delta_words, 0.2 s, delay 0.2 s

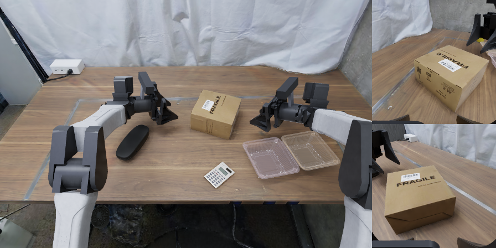R 249 559 559, -71 35 61, 65 0 76, 68. L -61 565 603, 90 23 37, 39 -1 -92, 74. Camera 638, -1 73 69, 100 1 0

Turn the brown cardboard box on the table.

R left 7 down 3 away 2 tipaway 0 close 6 L right 7 up 3 away 2 tipaway 1 close 6
